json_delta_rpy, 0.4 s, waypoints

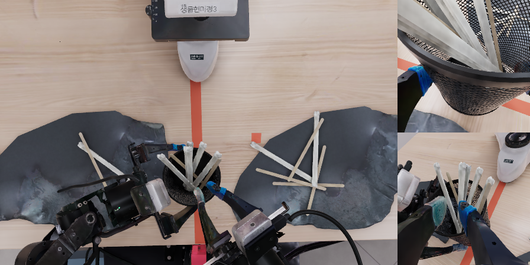R 220 -15 187, 77 54 -35, 47 -84 -28, 14. L 236 6 84, 32 -88 -35, -94 -34 0, 85. Camera 299 -10 706, 1 0 -100, -4 -100 0

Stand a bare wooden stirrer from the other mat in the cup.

{"right": {"position": {"x": 7.5, "y": -62.2, "z": -16.4}, "rotation": {"roll": -10.7, "pitch": 26.7, "yaw": -18.9}, "grip": 0.14}, "left": {"position": {"x": 0.1, "y": 0.0, "z": 0.1}, "grip": 0.48}}
